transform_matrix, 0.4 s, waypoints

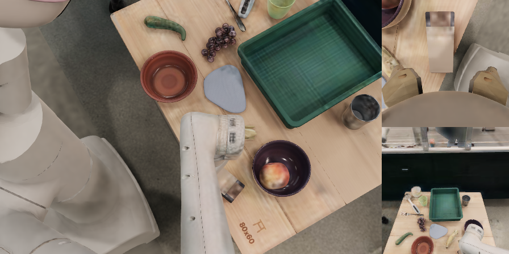R 298 -142 78, 0 0 -100, -95 -32 0, 141. Camera 147 -332 1156, 15 27 -95, 86 -51 -1
matrix: 0.320 -0.947 0.003 0.298 -0.947 -0.320 -0.003 -0.142 0.004 -0.002 -1.000 0.078; gripper: 0.141

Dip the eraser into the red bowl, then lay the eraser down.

matrix: 0.318 -0.948 0.002 0.302 -0.948 -0.318 -0.003 -0.149 0.003 -0.001 -1.000 0.074; gripper: 0.099
